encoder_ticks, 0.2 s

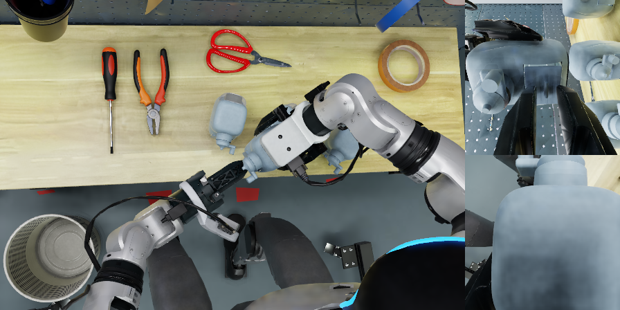R joints -69 -32 59 12 4 13 76, 231 8 152, -31 40 -86, 81 59 -2, 60. L joints -4 37 -20 7 84 -36 36, 206 48 141, 56 -83 -3, -2 3 -100, 16. Camera 148 202 876, 10 -18 -98, 0 -98 18
1263,1688,2725,2189,2093,2194,2915,60,2005,2467,1816,2126,3007,1644,2459,16

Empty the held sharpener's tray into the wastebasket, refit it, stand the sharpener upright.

1263,1688,2725,2189,2093,2194,2915,20,2005,2467,1816,2126,3007,1644,2457,15
